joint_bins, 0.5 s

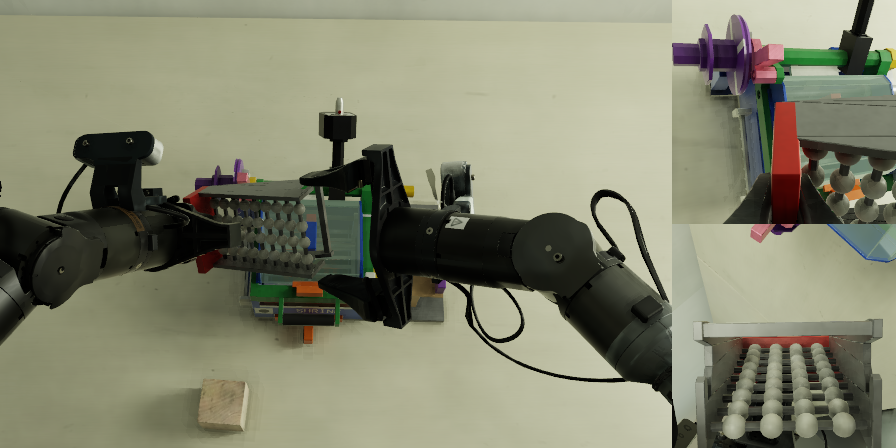R joints 33 78 -56 60 36 51, 264 -9 263, 32 79 -52, -72 -16 -68, 99. L joints -29 74 -54 -14 39 -15, 286 117 221, 47 -39 -79, -14 -92 37, 9. Camera 3 2 849, 42 -3 -91, 0 -100 4

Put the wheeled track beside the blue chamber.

140 143 125 141 113 118 254 128 128 128 128 128 128 0
